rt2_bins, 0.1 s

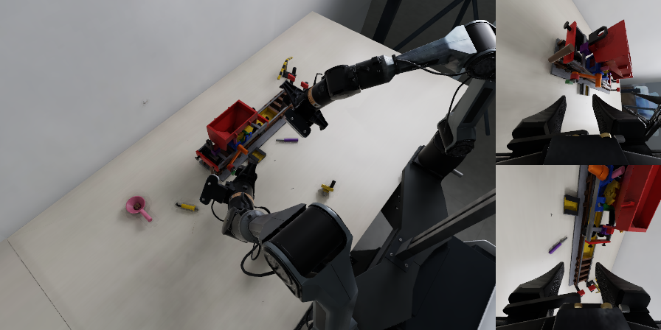R 383 -106 134, 50 -3 -87, 87 8 49, 56. L 375 122 82, 55 -62 -56, 7 -64 77, 46. Camera 103 413 797, 34 -40 -85, -76 -65 0

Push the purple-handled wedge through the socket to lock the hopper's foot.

0 126 126 125 137 132 119 112 128 128 128 128 128 128 135
